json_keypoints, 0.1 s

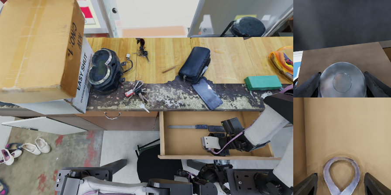R 135 -235 45, -6 36 -93, 100 0 -7, 54. L 41 -279 94, 42 -90 -13, 0 15 -99, 49. Camera 110 90 797, 37 1 -93, 1 -100 -1
{"right": {"points": [142.7, -278.1, 156.7, 98.3, -235.3, 47.3, 172.5, -235.5, 42.4]}, "left": {"points": [-9.3, -171.6, 110.0, 41.3, -274.1, 59.5, 41.4, -284.4, 128.3]}}

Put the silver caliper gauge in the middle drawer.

{"right": {"points": [155.5, -273.3, 159.7, 112.7, -227.1, 48.9, 198.6, -227.9, 48.6]}, "left": {"points": [-9.8, -171.7, 109.9, 40.9, -275.6, 69.2, 41.0, -282.9, 118.6]}}
